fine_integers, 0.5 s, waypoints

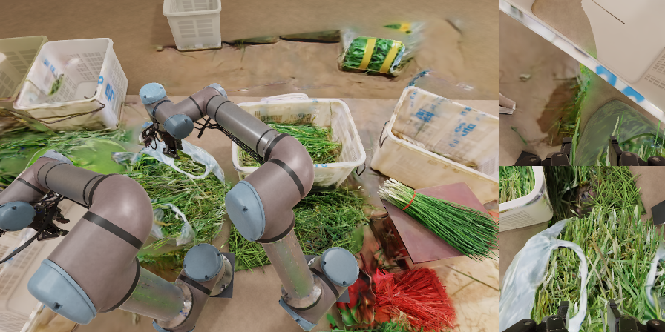R 421 370 596, 0 0 -100, -98 17 0, 41. L 109 721 569, 6 -17 -98, 94 35 0, 40. Camera -174 49 1438, 54 3 -84, 3 -100 -1
42121,37042,59568,20196,-24042,-14,4055,10928,72087,56882,17108,24534,-1576,3964

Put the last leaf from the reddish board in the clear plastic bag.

42187,37064,59706,20176,-24039,-41,4025,10933,72092,56882,17112,24542,-1550,4024
